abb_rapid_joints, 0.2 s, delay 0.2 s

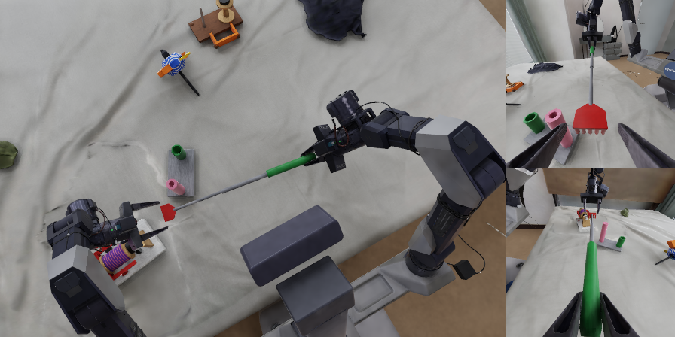R joints 8 90 -60 20 33 -73, 335 -198 224, 15 63 -76, 99 -15 7, 20. L joints 4 125 -109 64 -60 114, 399 214 179, -11 -85 -52, -99 15 -5, 65. Camera 222 29 1070, 19 -11 -98, -50 -87 0
T_ROB_R: MoveAbsJ [8.4,89.7,-60.3,20.0,33.5,-72.5], vmax, fine, tool0;
T_ROB_R: g_MoveTo 19.9;
T_ROB_L: MoveAbsJ [4.2,124.8,-108.6,64.2,-59.6,114.0], vmax, fine, tool0;
T_ROB_L: g_MoveTo 65.1;

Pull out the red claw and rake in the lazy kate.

T_ROB_R: MoveAbsJ [8.5,89.7,-60.3,20.0,33.8,-72.5], vmax, fine, tool0;
T_ROB_R: g_MoveTo 0.0;
T_ROB_L: MoveAbsJ [4.7,125.4,-111.0,68.3,-60.5,116.5], vmax, fine, tool0;
T_ROB_L: g_MoveTo 66.3;
